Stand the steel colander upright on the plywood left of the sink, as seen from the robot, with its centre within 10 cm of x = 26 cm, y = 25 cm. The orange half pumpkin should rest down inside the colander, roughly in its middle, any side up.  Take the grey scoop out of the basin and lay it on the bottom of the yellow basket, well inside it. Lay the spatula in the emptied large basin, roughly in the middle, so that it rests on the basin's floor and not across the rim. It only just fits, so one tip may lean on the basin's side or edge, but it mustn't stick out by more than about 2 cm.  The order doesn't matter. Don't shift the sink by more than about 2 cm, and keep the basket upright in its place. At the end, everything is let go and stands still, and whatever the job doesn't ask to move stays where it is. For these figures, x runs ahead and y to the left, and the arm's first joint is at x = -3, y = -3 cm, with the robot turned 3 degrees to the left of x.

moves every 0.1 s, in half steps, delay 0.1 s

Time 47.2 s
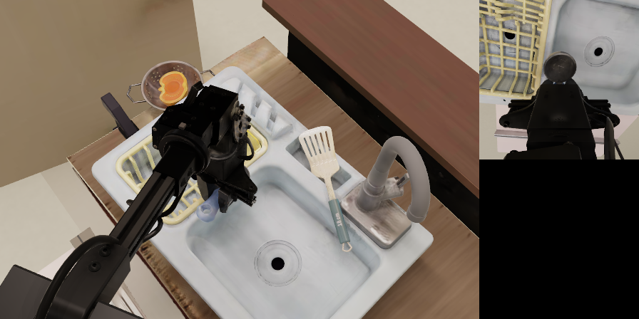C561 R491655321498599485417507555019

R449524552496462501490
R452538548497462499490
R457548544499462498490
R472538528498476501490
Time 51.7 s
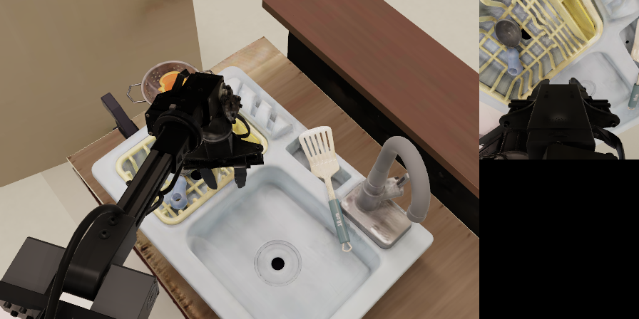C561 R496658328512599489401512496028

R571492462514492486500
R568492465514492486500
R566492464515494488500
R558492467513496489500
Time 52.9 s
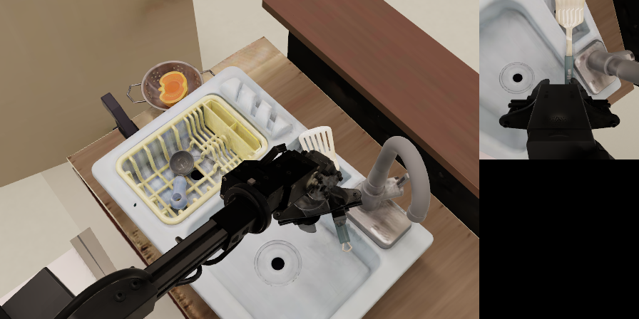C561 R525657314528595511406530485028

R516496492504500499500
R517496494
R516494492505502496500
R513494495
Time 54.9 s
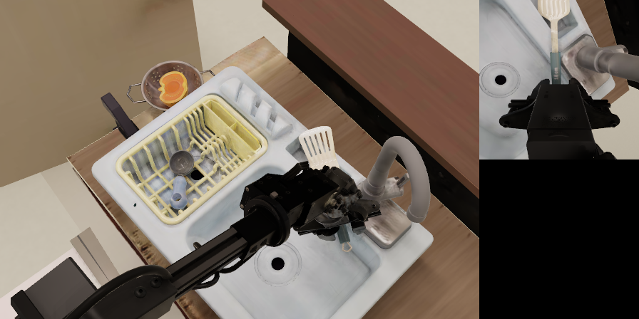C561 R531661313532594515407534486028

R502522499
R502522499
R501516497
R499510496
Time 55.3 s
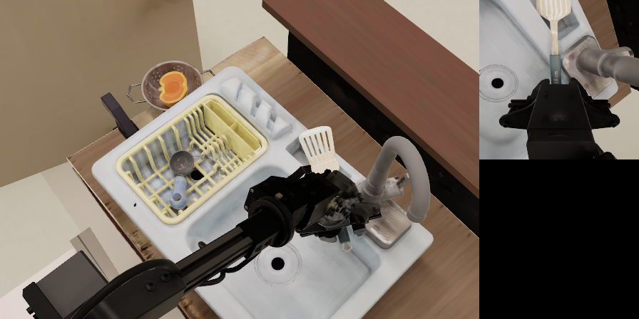C561 R532664314531594515407533486028

R499506496
R497506497
R497506497
R497506499
hold
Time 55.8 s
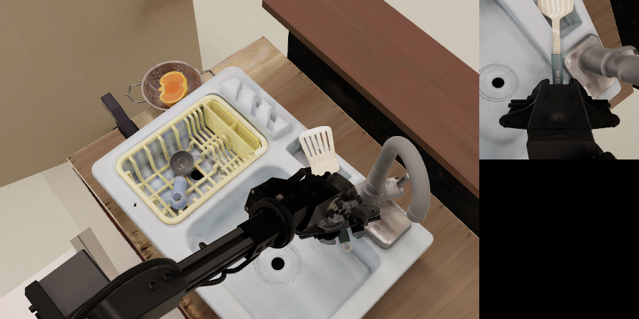C561 R532665313531594514407533486028

hold
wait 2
R500500500500500500472
R499502498498500501472
R499502498500500500485
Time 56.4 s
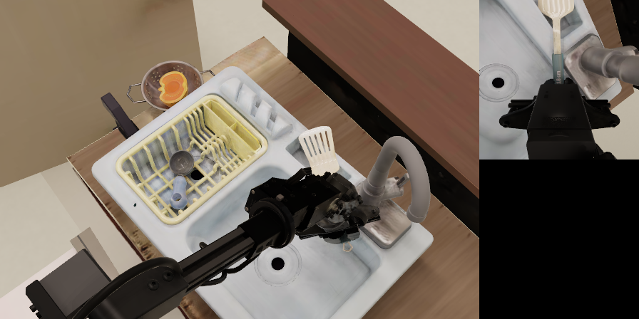C561 R532665313531594514406533486014

R500500500501500502488
R500498500500500500488
R500500500500500500488
R497494499
R494486496
R484474487
R478466476
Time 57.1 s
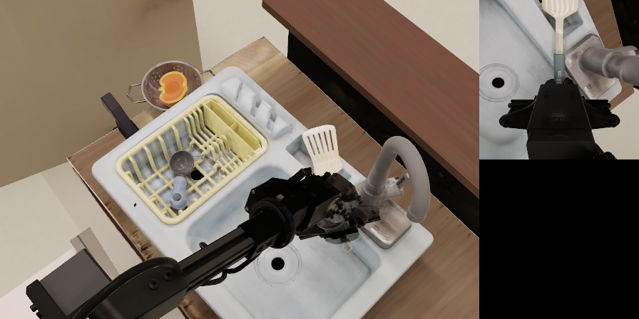C561 R532665313531594514407533486013

R485474482
R493488494
R497496497
R497496499
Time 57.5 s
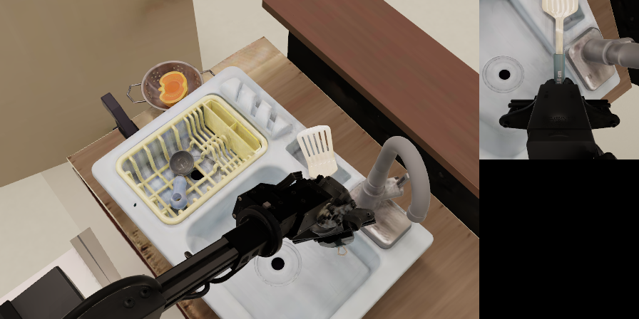C561 R529661310531594515407533486013

R499494498
R499494498
R498496501
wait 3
R484498474499492509490
R468494450497482514490
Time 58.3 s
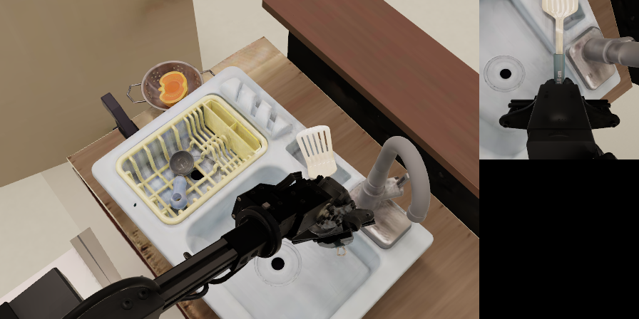C561 R528661309528595515407531482013

R472492444498488511490
R476502449500490511490
R474514448499486513490
R479530457496488512490
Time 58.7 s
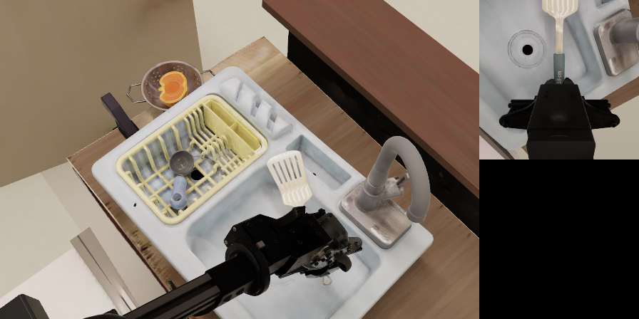C561 R523661299519597516407523472013

R487540471495490510490
R492546486497490510490
R497546493497494510490
R500544496496496506490
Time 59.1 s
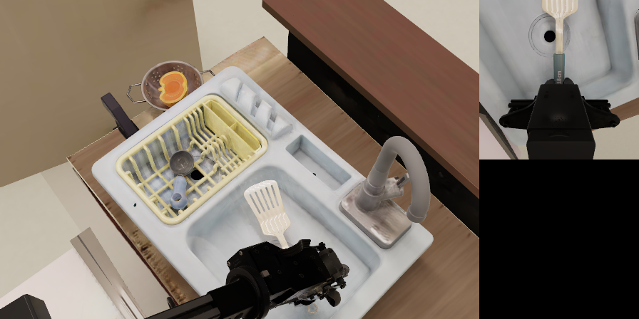C561 R519669294508599514408513462013

R501536497498496505490
R499530498
R501526497499498503490
R499522498
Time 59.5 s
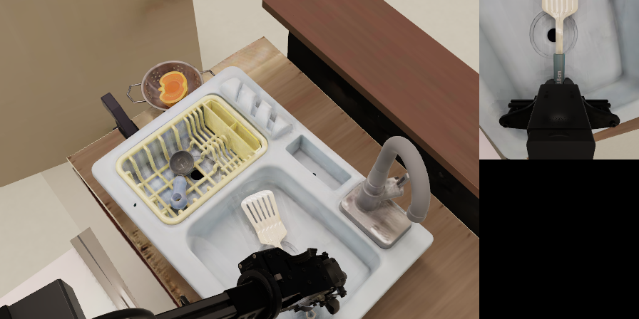C561 R519674293505599514409510460013

R501520497499498503490
R501520497
R501520497499498503490
R499516498
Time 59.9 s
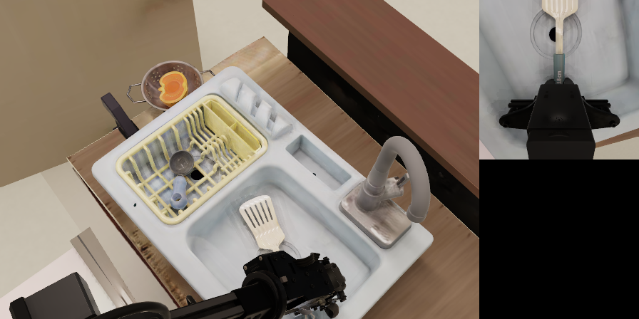C561 R519677293503599513410509458013

R501510497
R502506499
R502506499
R502506499
R502506499
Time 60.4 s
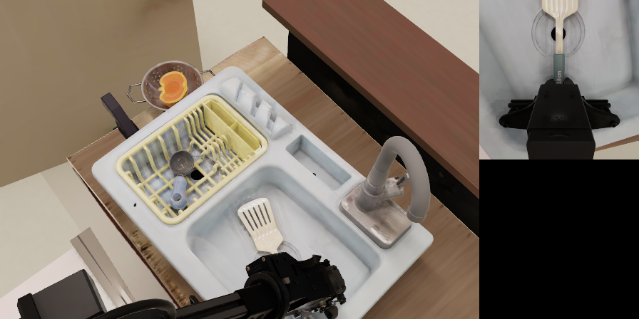C561 R519678293502599513410508458013

R500504500
hold
hold
R500498500500500500540
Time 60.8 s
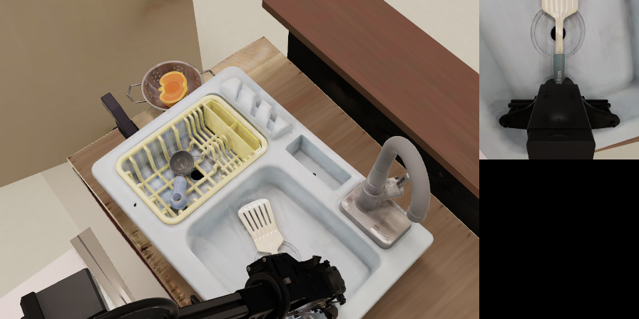C561 R519678293502599513410508458013

R500498500500500500540
R501490497500500500531
R499482498500500500511
R502436495
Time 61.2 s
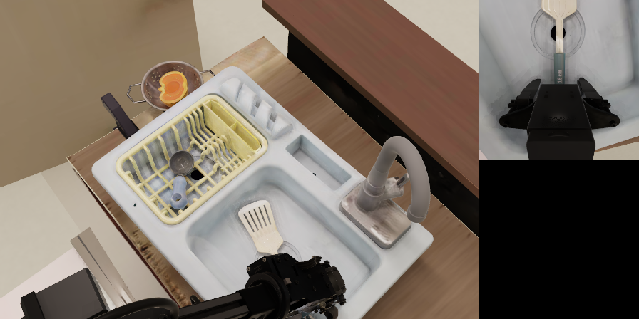C561 R519678293503599513410508458050

R503394490
R507372491502500493500
R508370486501502491500
R507418491502502493500
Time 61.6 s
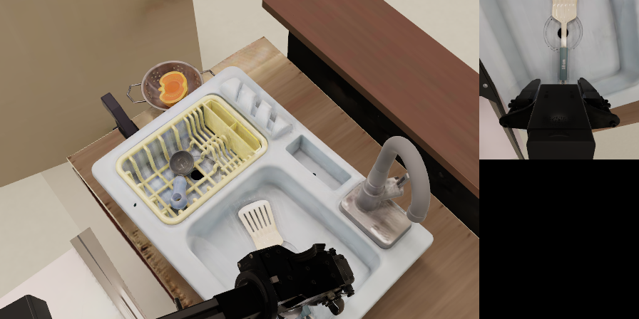C561 R517661291499599513410505457051

R509466496502502493500
R503490497
R501492497
R501492497
R501492497
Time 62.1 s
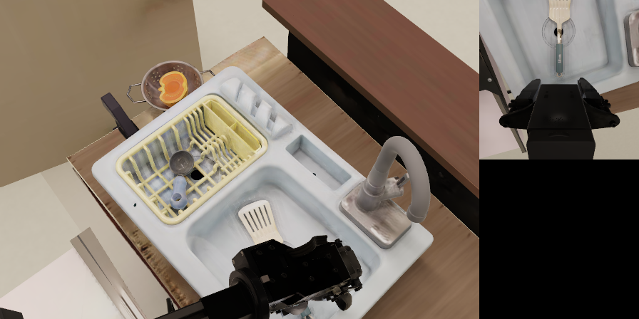C561 R518654290501599514410507458051

R502494499
R502496499
hold
hold
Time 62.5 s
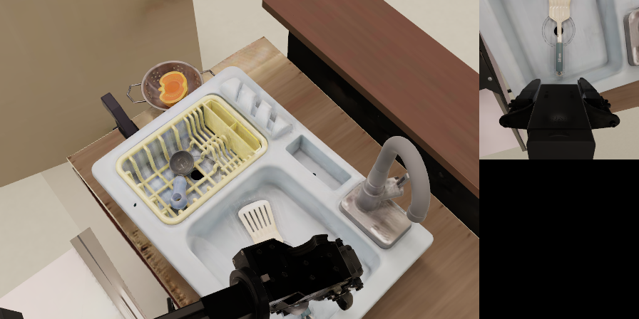C561 R518654290502599514410507458051

hold
hold
hold
hold
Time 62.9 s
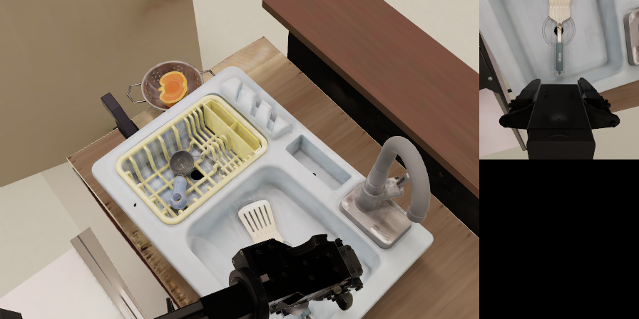C561 R518654290502599514410508458051

hold
hold
hold
hold
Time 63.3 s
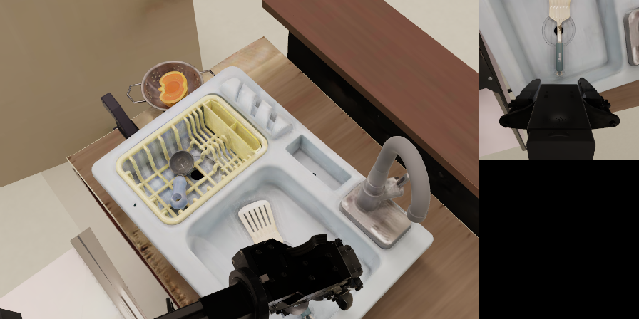C561 R518654290502599514410508458051

hold
hold
hold
hold
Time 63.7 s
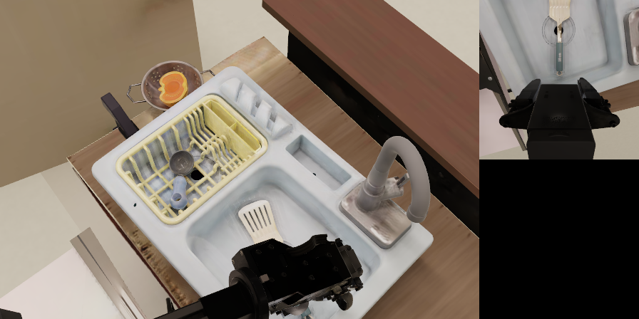C561 R518654290502599514410508458051

done
